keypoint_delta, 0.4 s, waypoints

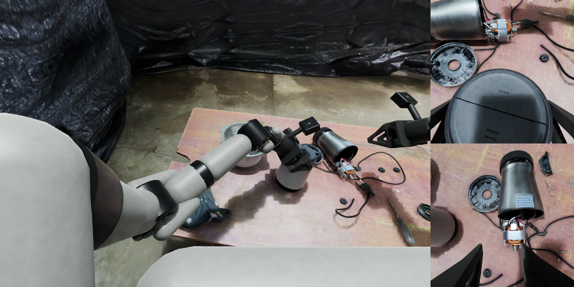R 478 440 444, -29 80 52, 95 19 25, 38. L 276 508 436, 78 63 8, 14 -5 -99, 87. Base. Camera 636, 0 72 70, 100 -1 0

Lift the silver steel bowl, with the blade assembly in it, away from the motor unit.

R500500500496499499504501501 L503496501501499495500499504 B500500500
